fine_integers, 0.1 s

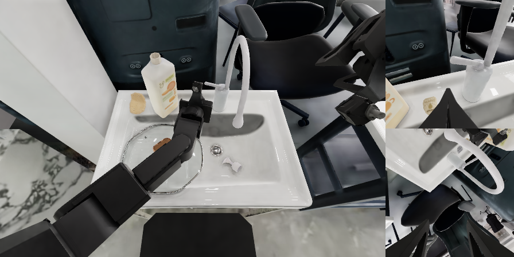R 453 -213 364, 58 15 -80, 46 75 48, 49. L 618 1 109, 94 -24 -26, -25 -97 -1, 0. Base. Camera 217 26 568, 51 0 -86, 0 -100 0
45304,-21349,36441,8333,24230,4740,4934,61797,79,10936,23697,-3077,18127,0,0,0,0

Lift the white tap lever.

45307,-21360,36435,8325,24235,4733,5038,61944,-249,11072,23602,-3094,18056,0,0,0,-2
